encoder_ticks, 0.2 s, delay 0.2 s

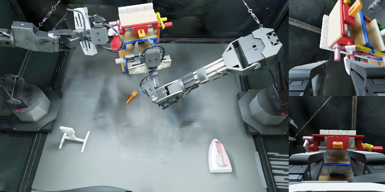R joints 5 31 7 -106 92 128, 163 22 244, 94 24 23, 24 -97 2, 37. L joints 11 -28 45 77 41 -25, 206 164 285, 76 -55 -36, -50 -11 -86, 32. Camera -428 0 810, 54 2 -84, 2 -100 -1
2108,2399,2131,844,3099,3504,37,2175,1729,2566,2927,2509,1766,32

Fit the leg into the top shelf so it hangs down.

2217,2105,2419,924,2904,3410,38,1754,1665,2647,2851,2889,1690,33
